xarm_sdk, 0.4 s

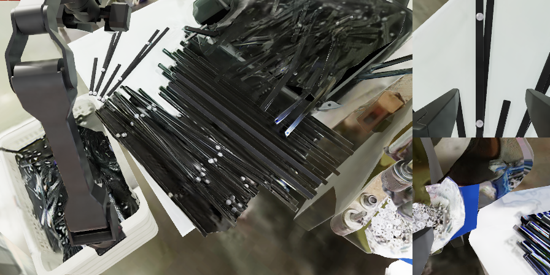R 354 -226 276, 75 1 -66, 1 -100 -1, 86. L 258 648 103, 22 21 -95, 72 -69 2, 50. Camera 98 11 713, 27 34 -90, 79 -61 0
right.set_servo_cartesian([353.6, -225.8, 275.8, -179.3, -49.0, 0.0])
right.set_gripper_position(850)
left.set_servo_cartesian([257.6, 647.9, 102.7, 179.0, -17.5, 46.4])
left.set_gripper_position(495)

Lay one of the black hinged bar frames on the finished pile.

right.set_servo_cartesian([353.6, -225.8, 275.8, -179.3, -49.1, 0.0])
left.set_servo_cartesian([256.9, 651.0, 76.8, 179.0, -17.5, 46.4])
left.set_gripper_position(298)
